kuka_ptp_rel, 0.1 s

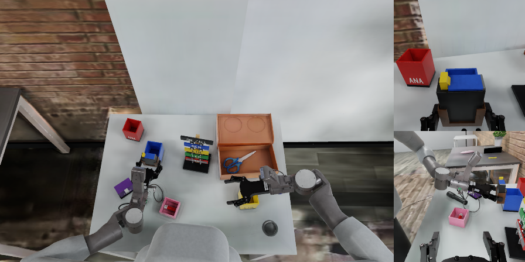R joints 32 81 -55 -108 62 -10 63, 290 -131 191, -9 96 -26, 99 7 -9, 70. L joints -10 54 60 -119 -46 -3 51, 440 177 71, 95 -13 -28, -14 -99 -1, 69. Camera 15 -21 1214, 45 1 -89, 2 -100 0

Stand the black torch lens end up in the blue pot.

R: GRIP(70.2)
L: PTP_REL {A1 -0.04, A2 0.01, A3 -0.04, A4 -0.08, A5 -0.05, A6 0.09, A7 0.03}
L: GRIP(70.2)
